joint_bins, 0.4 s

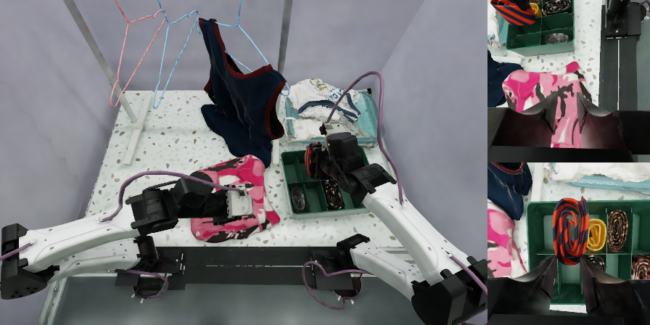R joints 22 57 46 -34 11 12, 264 -226 161, 70 8 -71, 10 -99 -1, 37. L joints -66 55 43 -19 12 19, 111 13 202, 17 -85 -50, -98 -9 -17, 30. Camera -107 12 854, 48 0 -87, 0 -100 0

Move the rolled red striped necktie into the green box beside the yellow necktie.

131 124 119 138 132 129 0 128 128 128 128 128 128 88
